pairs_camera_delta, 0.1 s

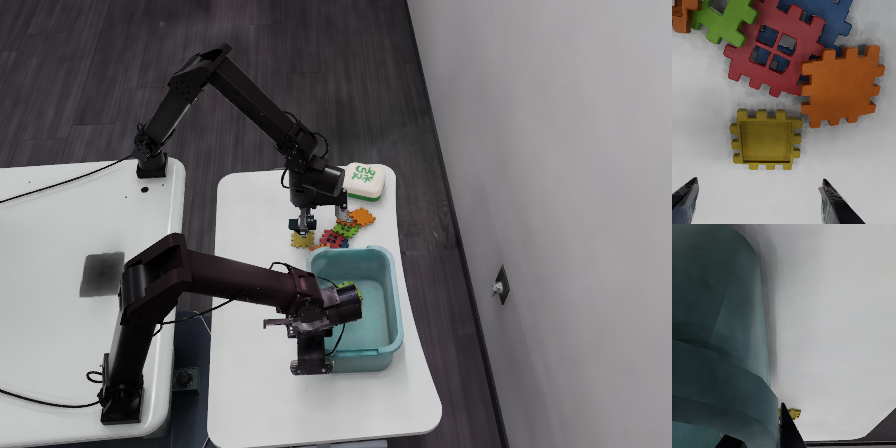R -51 198 1211, -3 26 97, -100 3 -4, 14. L -74 -4 1425, 0 62 78, 0 78 -62, 67. Camera 1184, 0 -62 -79

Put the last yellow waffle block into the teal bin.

R: position x=+0 y=+2 z=+1 rotation rx=-0.5 ry=+0.0 rz=+0.2 grip=-4 | L: position x=-4 y=+3 z=+4 rotation rx=+0.4 ry=-0.6 rz=+1.1 grip=+1
